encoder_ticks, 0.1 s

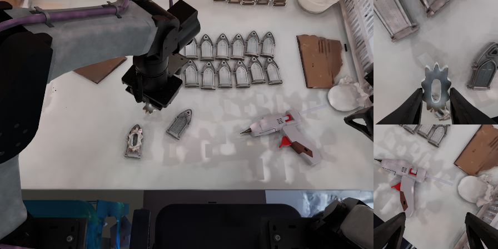R joints -38 73 50 -59 -29 -74, 224 -353 146, 39 30 -87, 61 -79 0, 69. L joints -39 117 81 -57 0 -8, 278 51 53, -4 3 -100, -52 -85 -1, 30. Camera -14 9 663, 37 -5 -93, 0 -100 5
1618,2875,2618,1373,1723,1210,69,1602,3374,2969,1395,2050,1957,30

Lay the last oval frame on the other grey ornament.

1616,2881,2630,1355,1720,1198,69,1509,3362,2978,1406,2050,1887,0
